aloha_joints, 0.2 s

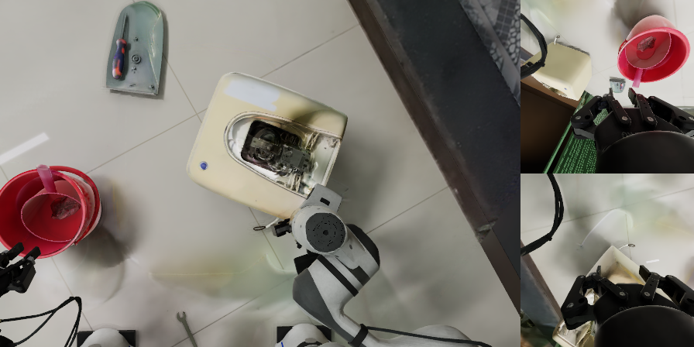R joints -99 50 119 -138 -44 102 28, 418 -248 277, -1 -2 -100, -29 96 -2, 87. L joints 36 -55 -5 -157 -45 114 54, 366 361 400, 54 -35 -76, 20 94 -29, 40. Camera 500 -78 1336, 3 -7 -100, 0 -100 7
[0.627, -0.959, -0.094, -2.743, -0.780, 1.994, 0.948, 0.45, -1.727, 0.869, 2.073, -2.411, -0.769, 1.780, 0.489, 0.99]

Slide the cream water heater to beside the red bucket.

[0.627, -0.959, -0.094, -2.743, -0.780, 1.994, 0.948, 0.46, -1.758, 0.910, 2.063, -2.419, -0.772, 1.798, 0.447, 0.98]
